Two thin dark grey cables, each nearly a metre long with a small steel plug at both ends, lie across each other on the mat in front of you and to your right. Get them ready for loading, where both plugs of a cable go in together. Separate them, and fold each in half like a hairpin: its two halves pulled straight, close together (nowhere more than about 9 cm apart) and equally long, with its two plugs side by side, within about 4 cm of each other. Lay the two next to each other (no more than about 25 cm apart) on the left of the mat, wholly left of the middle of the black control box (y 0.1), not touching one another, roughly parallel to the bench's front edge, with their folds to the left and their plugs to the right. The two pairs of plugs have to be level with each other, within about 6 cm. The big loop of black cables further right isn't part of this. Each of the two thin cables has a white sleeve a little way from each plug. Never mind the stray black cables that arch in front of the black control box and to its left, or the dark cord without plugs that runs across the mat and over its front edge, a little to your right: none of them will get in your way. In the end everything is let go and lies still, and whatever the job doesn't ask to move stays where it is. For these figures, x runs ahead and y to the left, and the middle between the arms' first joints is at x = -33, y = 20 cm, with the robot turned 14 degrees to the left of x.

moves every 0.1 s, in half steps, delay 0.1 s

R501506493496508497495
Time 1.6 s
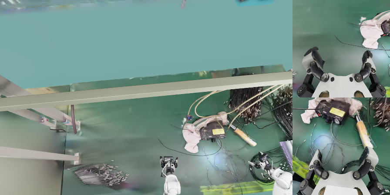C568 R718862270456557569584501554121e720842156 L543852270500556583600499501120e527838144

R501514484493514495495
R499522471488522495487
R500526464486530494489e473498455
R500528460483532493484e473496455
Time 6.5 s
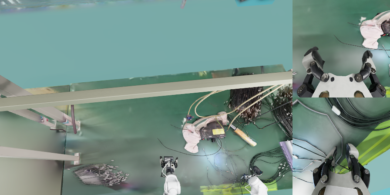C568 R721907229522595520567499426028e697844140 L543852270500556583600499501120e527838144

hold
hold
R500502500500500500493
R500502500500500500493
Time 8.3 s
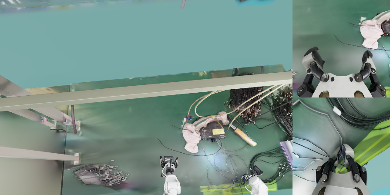C568 R720904229522596519567500426002e699843140 L543852270500556583600499501120e527838144

R502438499505488497499e509490487
R503424501509478496499e514480475
R506412513511474495499
R510404529513470494499
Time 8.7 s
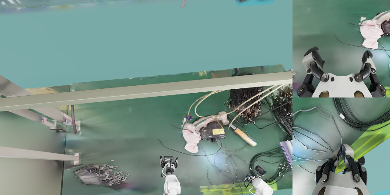C568 R720890230520594527576502436002e706840139 L543852270500556583600499501120e527838144

R513400545513470494499e637440515
R517402552510470493499e643432532
R523404560511470490499
R522406563513472494499
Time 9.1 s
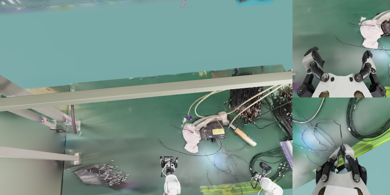C568 R723871241516591539588505454002e727830143 L543852270500556583600499501120e527838144

R517404561512472496499e575452548
R519402560512474496499e568450547
R521400556513472496499
R518398554514472497499
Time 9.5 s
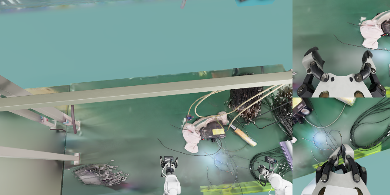C568 R725851253507587549596507474002e740822153 L543852270500556583600499501120e527838144

R515396548515474499499
R514396547515474499499
R516396546516474501499
R515394544514474502499
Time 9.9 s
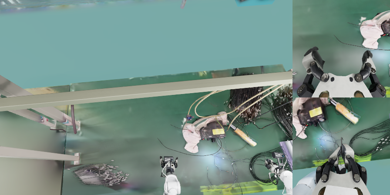C568 R726831262494581558599510496002e746815161 L543852270500556583600499501120e527838144

R514398542513476503499e529450541
R513406540512478501499
R512418537510482502499
R510424533508486503499
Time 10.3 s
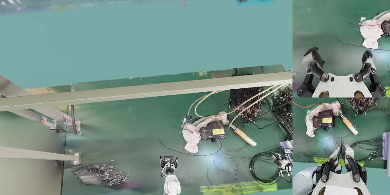C568 R728812270482576563598512514002e752806169 L543852270500556583600499501120e527838144

R508426530508486503499
R508428530505486502499
R506460517503492501499
R504490504
